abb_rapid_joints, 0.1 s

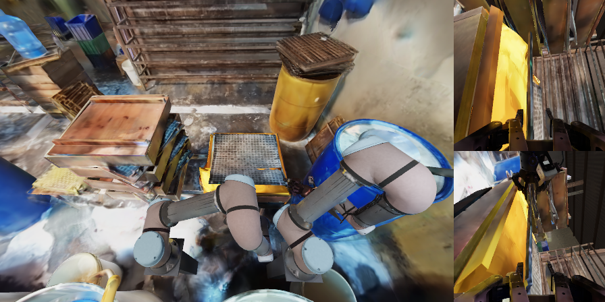R joints 30 -58 137 -96 -28 -63, 422 -326 752, 54 83 -14, 25 0 97, 36. L joints 5 -28 100 68 21 -226, 410 3 753, 91 34 -23, 25 0 97, 36. Camera -109 -3 1724, 62 4 -78, 4 -100 -2
T_ROB_R: MoveAbsJ [30.0,-58.0,137.3,-95.6,-28.3,-62.9], vmax, fine, tool0;
T_ROB_R: g_MoveTo 36.3;
T_ROB_L: MoveAbsJ [4.7,-28.3,100.4,67.6,21.1,-225.9], vmax, fine, tool0;
T_ROB_L: g_MoveTo 36.0;

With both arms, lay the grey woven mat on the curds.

T_ROB_R: MoveAbsJ [28.5,-58.5,136.8,-94.0,-29.9,-63.7], vmax, fine, tool0;
T_ROB_R: g_MoveTo 35.9;
T_ROB_L: MoveAbsJ [3.2,-28.4,101.1,69.4,22.1,-228.5], vmax, fine, tool0;
T_ROB_L: g_MoveTo 36.5;
